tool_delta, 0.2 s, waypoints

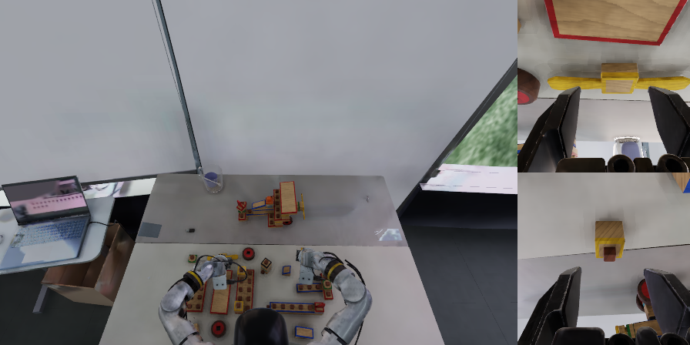R 168 998 444, 7 87 49, -99 0 16, 44. L -161 1048 439, -1 86 50, -100 1 -5, 49. Camera 1086, -1 76 65, 100 2 0

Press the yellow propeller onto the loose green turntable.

R500500500500500500501 L501503511499500500501
